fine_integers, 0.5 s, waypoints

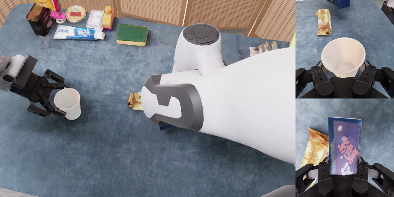R 444 -82 96, -3 -1 -100, -83 -55 3, 45. L 413 270 80, -4 -80 -60, -100 3 4, 65. Camera 99 -42 823, 45 8 -89, 18 -98 0
44376,-8245,9630,27498,-14739,-345,4485,41313,26998,7978,16425,-16551,7887,6543

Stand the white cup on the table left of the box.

40659,-3215,9297,23873,-20465,-19,493,37533,21565,7758,16672,-16700,8291,6500
